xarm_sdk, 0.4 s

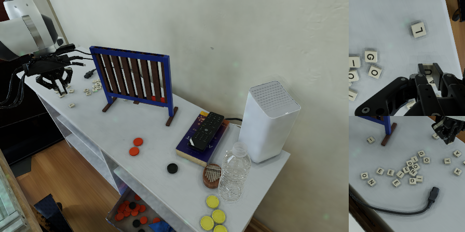R 347 263 46, 0 0 -100, -96 29 0, 18. Camera 181 -580 563, 49 54 -69, 71 -71 -5
arm.set_servo_cartesian([346.7, 262.8, 46.3, -179.9, 0.1, -106.7])
arm.set_gripper_position(172)

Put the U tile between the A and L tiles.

arm.set_servo_cartesian([341.4, 255.2, 22.5, -179.8, -0.1, -89.7])
arm.set_gripper_position(4)
